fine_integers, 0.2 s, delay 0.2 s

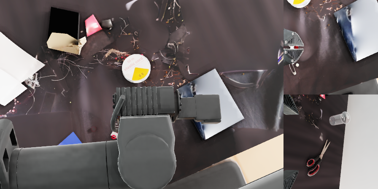R 369 -318 216, 76 25 -59, 30 -95 -2, 108. L 263 13 44, -1 0 -100, -96 27 1, 8. Camera 162 52 850, 20 -6 -98, -30 -95 0
36853,-31832,21558,-26449,-3946,-13278,10800,26316,1314,4368,18997,-24967,-116,777

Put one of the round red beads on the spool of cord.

36853,-31833,21559,-26449,-3946,-13278,10800,32430,207,5515,19125,-24925,-30,496
